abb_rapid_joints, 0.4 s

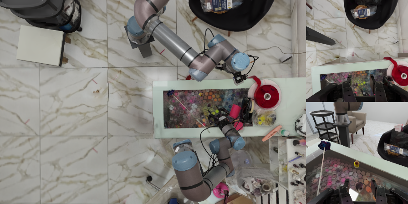R joints 87 -93 148 -131 -43 71, 273 -163 80, -14 73 -67, 98 18 -1, 52. L joints 27 -81 72 -80 -90 52, 366 44 402, 0 0 -100, 91 -42 0, 43. Camera 0 10 1981, -4 0 -100, 94 -35 -4
T_ROB_R: MoveAbsJ [86.8,-92.7,147.7,-130.5,-43.3,71.3], vmax, fine, tool0;
T_ROB_R: g_MoveTo 51.5;
T_ROB_L: MoveAbsJ [26.6,-81.4,71.5,-80.1,-89.5,52.0], vmax, fine, tool0;
T_ROB_L: g_MoveTo 43.4;

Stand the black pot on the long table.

T_ROB_R: MoveAbsJ [86.4,-94.2,147.1,-128.0,-43.5,70.7], vmax, fine, tool0;
T_ROB_R: g_MoveTo 51.2;
T_ROB_L: g_MoveTo 43.8;
